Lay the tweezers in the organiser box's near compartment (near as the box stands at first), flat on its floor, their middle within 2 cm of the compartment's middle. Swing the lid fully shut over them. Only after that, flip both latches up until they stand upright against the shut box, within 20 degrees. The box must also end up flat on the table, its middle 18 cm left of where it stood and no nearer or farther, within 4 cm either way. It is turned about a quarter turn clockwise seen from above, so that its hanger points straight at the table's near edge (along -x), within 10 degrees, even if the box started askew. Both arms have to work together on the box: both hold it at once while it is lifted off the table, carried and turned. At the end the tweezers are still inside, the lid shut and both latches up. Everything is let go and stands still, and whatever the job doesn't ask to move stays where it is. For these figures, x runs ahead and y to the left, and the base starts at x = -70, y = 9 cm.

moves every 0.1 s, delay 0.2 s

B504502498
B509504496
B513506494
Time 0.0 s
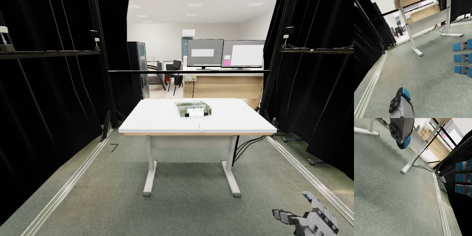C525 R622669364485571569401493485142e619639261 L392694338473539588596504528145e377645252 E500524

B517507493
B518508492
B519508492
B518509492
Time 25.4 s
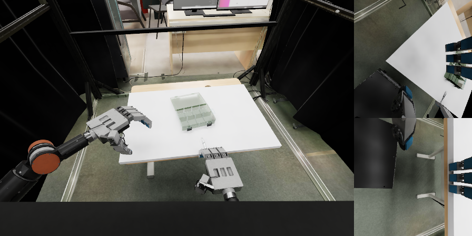C550 R531671311494600494454492412122e611637249 L453645341507600496518503598120e357628262 E500550

R501475504
R501484509500502500500
R502495513
R502498514500503500500
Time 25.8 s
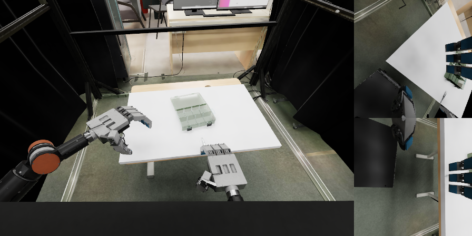C550 R532663312494600494452491412122e610637250 L453645341507600496518503598120e357628262 E500550

R503499514500503500500
R502498514500502500500
R503498514500503500500
R501499508
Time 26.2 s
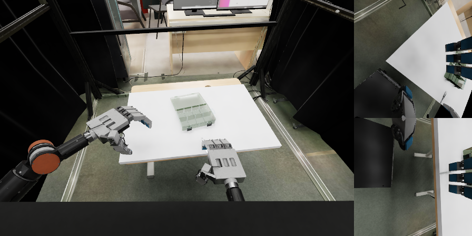C550 R533663318494600494449491414122e609637253 L453645341507600496518503598120e357628262 E500550

R501499508
R502499512500502499500e498497513
R503498513500503499500e497496514
R501497512
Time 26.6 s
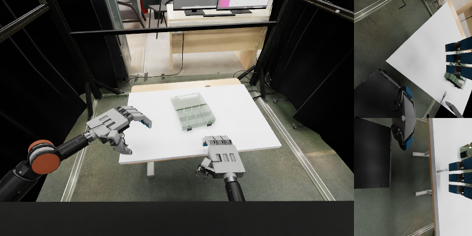C550 R534663323494600493446491416122e608636255 L453645341507600496518503598120e357628262 E500550

R502499511501502500500
R502499510
R501499508500502500500
R501499507
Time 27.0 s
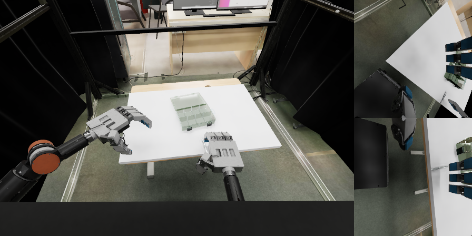C550 R535662328494600495444492417122e607635259 L453645341507600496518503598120e357628262 E500550

R501498506
R501498506500501500500
R501498506e499496510
R501498505e500496511
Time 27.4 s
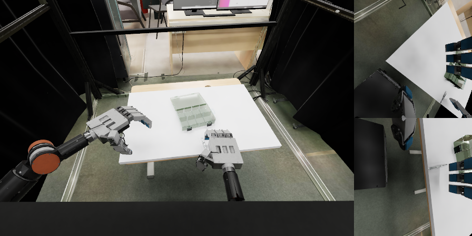C550 R535662330494600494443492418122e606635261 L453645341507600496518503598120e357628262 E500550

R501498505500501499500
R501498504
R500498504
R501499504
